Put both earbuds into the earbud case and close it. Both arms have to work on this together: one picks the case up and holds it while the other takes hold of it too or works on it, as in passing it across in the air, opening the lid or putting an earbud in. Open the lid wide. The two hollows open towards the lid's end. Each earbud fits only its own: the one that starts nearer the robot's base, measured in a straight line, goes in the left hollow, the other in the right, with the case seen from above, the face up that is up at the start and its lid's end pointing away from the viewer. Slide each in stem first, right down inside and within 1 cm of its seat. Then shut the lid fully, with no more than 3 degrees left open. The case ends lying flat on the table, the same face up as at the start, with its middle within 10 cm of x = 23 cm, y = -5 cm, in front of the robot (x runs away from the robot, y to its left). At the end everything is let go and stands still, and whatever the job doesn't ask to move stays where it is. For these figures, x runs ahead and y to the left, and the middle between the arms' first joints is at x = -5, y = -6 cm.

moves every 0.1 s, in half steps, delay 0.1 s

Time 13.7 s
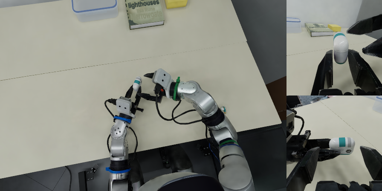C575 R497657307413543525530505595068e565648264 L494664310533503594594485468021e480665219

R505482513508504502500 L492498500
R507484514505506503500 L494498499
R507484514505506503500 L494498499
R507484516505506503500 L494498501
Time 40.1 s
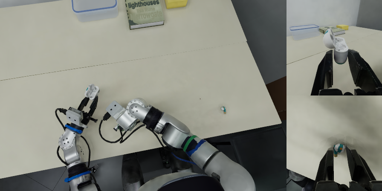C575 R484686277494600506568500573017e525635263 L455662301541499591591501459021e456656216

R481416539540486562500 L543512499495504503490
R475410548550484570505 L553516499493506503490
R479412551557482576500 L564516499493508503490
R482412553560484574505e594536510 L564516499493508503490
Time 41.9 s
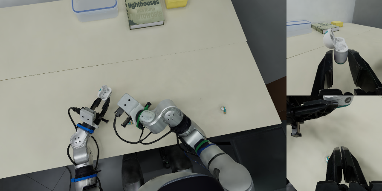C575 R483669287447578534560506580005e540649262 L465665300544503590590499456021e458657214

R504508491496480483524 L472506488498504502490
R507512487495472476506e504458540 L455510480496504501490
R511516486495466468500e504444546 L444510476496504501490
R514522481491464465500 L446506476496504499490
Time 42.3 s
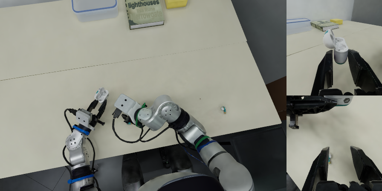C575 R483669287451583528550500587034e539644266 L461667298547506588588499453021e456656214

R508526473488460463500 L455504482
R511530478490460461500 L466500488498502500490
R511536488495460456500 L481498494
R509540488493460456500e457412509 L486496497
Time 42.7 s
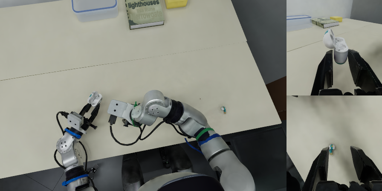C575 R483672281464592511525498597034e535632271 L455669295549508587587498451021e454654214

R508542493495462456500 L492496498
R508544493494464460500 L492494498
R510536502499474469500 L494494499
R511522515503484478500 L494494499
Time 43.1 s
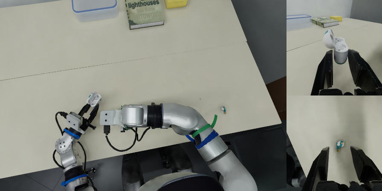C575 R482677276485599499497500600034e526619270 L455669295549508587587498451021e454654214

R508510518503494488500 L496494499
R506504520 L498496500
R504500519
R502498517504504501500
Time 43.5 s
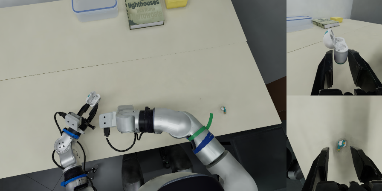C575 R483680276493600497490502600034e522618267 L454668295549507587587499451021e454654214

R502496517504504501500
R502496517504504501500
R501496515
R500498510
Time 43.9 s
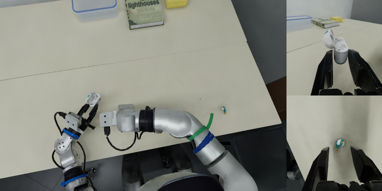C575 R483680277493600499491501600034e522618267 L454668295549507587587499451021e454654214

R501498504
hold
hold
hold
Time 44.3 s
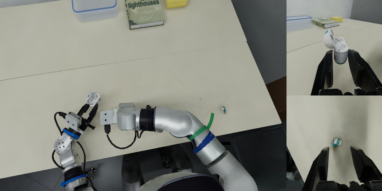C575 R483679278492600499493500600034e523618267 L454668295549507587587498451021e454654214

hold
R498504498500500498500
R498510498501502496500
R500520502502502492500
R502526509502502490500
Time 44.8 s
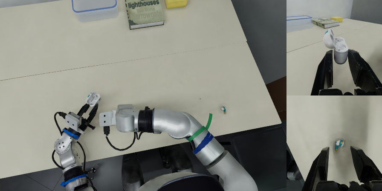C575 R483680277493600499492501600034e521618266 L454668295549507587587498451021e454654214

R504522511502502490500
R505520513504504493500
R506518511503502495500
R506520510
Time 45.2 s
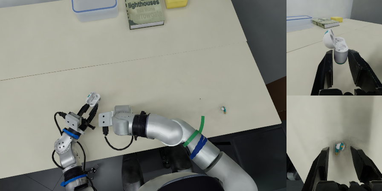C575 R482684277498600499493501600034e518620262 L454668295549507587587498451021e454654214

R507520508
R507520506
R505518505
R507512506501502496495
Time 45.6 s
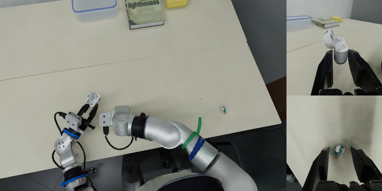C575 R482686277498600499493501600034e517622261 L454668295549507587587498451021e454654214

R505508505503502497495
R507506506503502497490
R507504506502500498490
R507504504500500498490
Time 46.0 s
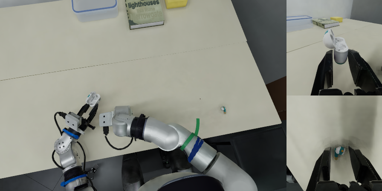C575 R482687278498600499494501600025e516623259 L454668295549507587587498451021e454654214

R506504501500500498490
R502504500500500498491
R502504500500500498492
R502504500500500500495
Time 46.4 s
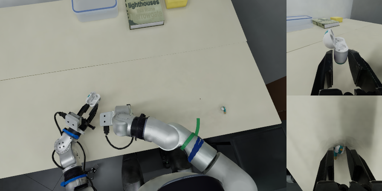C575 R483687278499600500494500600017e516623260 L454668295549507587587498451021e454654214

R502502500500500500495
R502502498500500500505
hold
hold
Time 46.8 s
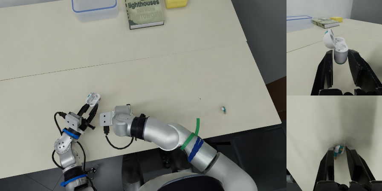C575 R483687278499600500493500600017e516623260 L454668295549507587587498451021e454654214

hold
hold
R502502500498500500514
R502502500498500500511
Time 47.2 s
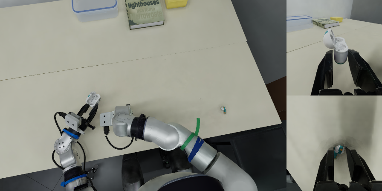C575 R483688278499600500493500600020e516623260 L454668295549507587587498451021e454654214

R502502502500500500507
hold
hold
hold
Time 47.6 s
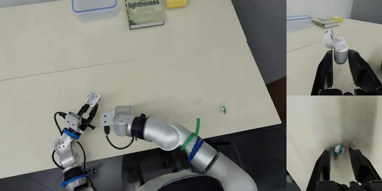C575 R483688278499600500493500600027e517623260 L454668295549507587587498451021e454654214

R500500498
R502502498498500500500
R502504498
R502506498498498498500
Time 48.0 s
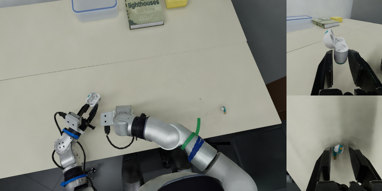C575 R483688278499600500493500600027e517623260 L454668295549507587587498451021e454654214

R502504498
hold
R503502505
R503500505
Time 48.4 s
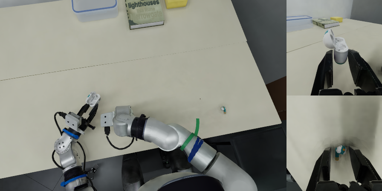C575 R483689277500600498493502600027e516624259 L454668295549507587587498451021e454654214

R501500504
hold
hold
hold
hold
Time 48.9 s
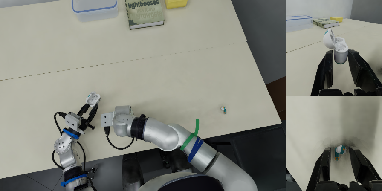C575 R484689277500600498492502600027e516624259 L454668295549507587587498451021e454654214

R502500502
R501500506
R501500504500500500495
R501500504500500500495
R502502500500500500490
R500502502500500500490
